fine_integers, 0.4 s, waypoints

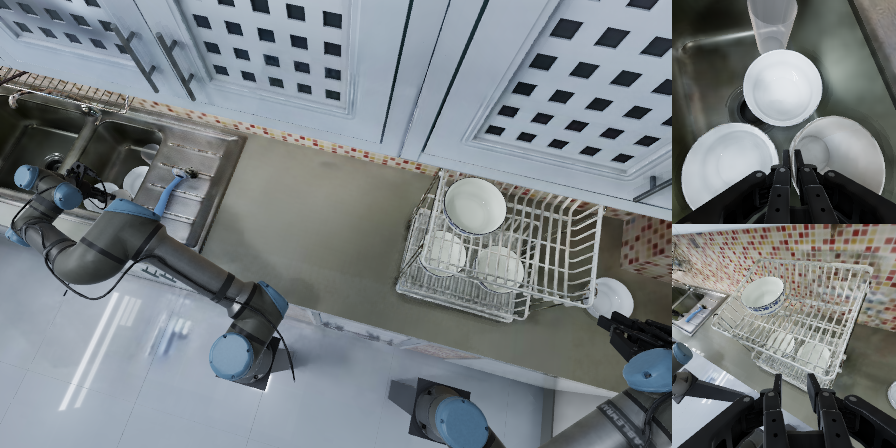R 268 -458 524, 50 47 -73, 48 -85 -22, 32. L 409 1024 -44, 28 -21 -94, -29 -95 12, 8. Camera 62 36 1261, 33 9 -94, 26 -97 0
26836,-45845,52438,-25572,-5516,-8927,3178,40925,102406,-4357,29068,-3974,4692,774

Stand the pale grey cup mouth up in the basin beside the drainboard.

26836,-45844,52435,-25575,-5517,-8942,3202,40932,102317,-6895,29047,-3949,4701,0
